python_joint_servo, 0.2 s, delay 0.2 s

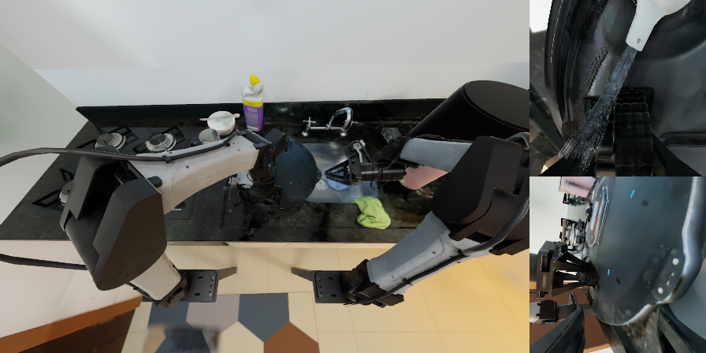R joints -22 116 74 -72 -63 -44, 331 -223 125, 16 90 -41, 22 -44 -87, 53. L joints -38 110 81 -56 9 -118, 280 -4 84, -3 -19 -98, 98 -18 0, 34. Camera 64 8 581, 49 0 -87, 1 -100 1
right.servo_j([-0.388, 2.019, 1.292, -1.256, -1.098, -0.763])
right.gripper.move(0.053)
left.servo_j([-0.664, 1.928, 1.421, -0.973, 0.165, -2.058])
left.gripper.move(0.034)

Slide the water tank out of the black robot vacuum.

right.servo_j([-0.462, 2.181, 1.246, -1.128, -1.217, -0.589])
right.gripper.move(0.054)
left.servo_j([-0.667, 1.936, 1.432, -0.975, 0.165, -2.061])
left.gripper.move(0.000)
